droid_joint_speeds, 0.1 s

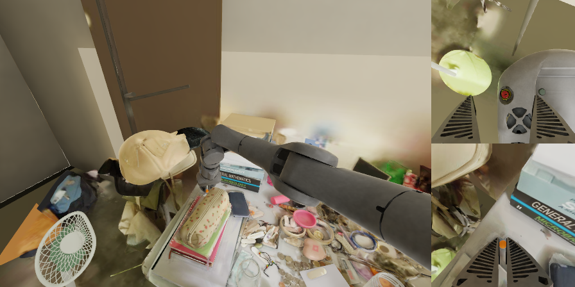R joints 17 6 -69 -33 96 -54 -41, 662 61 22, 36 8 -93, 24 -97 1, 14. L joints 92 2 -2 -116 -1 64 -2, 162 250 -256, 18 1 -98, 1 -100 0, 119. Base. Camera 47 23 645, 86 -1 -51, -1 -100 0

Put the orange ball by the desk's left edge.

[-0.14, 0.04, 0.69, 0.00, -0.68, -0.14, 0.01, 0.92, 0.00, 0.00, 0.00, 0.00, 0.00, 0.00, 0.00, 0.01, 0.000, 0.000, 0.00]
